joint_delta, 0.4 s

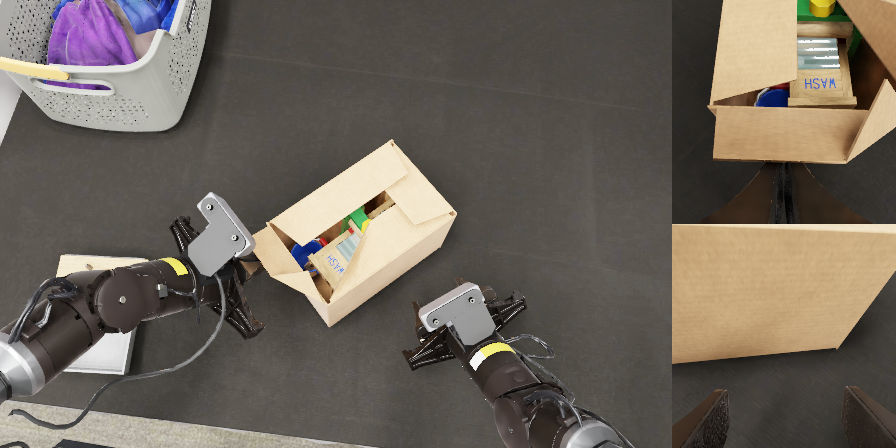R joints 37 91 -22 15 -24 -19, 295 -128 81, 68 36 -64, 55 -83 12, 59. L joints -23 79 -41 -39 23 53, 287 112 159, 44 -47 -76, -73 -69 0, 0. Camera 85 -12 854, 36 4 -93, 12 -99 0

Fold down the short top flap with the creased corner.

R383377444607779349501 L435633252777684186500
